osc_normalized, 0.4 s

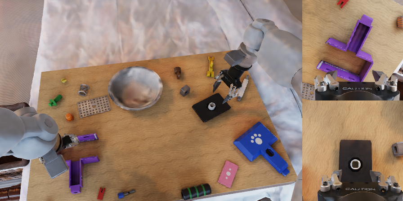R 607 -275 173, -13 21 -97, 88 48 -1, 61. L 363 281 220, 23 13 -96, -55 83 -2, 76. Camera 86 -6 977, 53 0 -85, 0 -100 0

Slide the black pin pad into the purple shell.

[-0.001, 0.007, -0.002, 0.006, 0.001, 0.001, -0.21, -0.095, -0.050, -0.169, 0.022, 0.015, -0.345, -0.51]
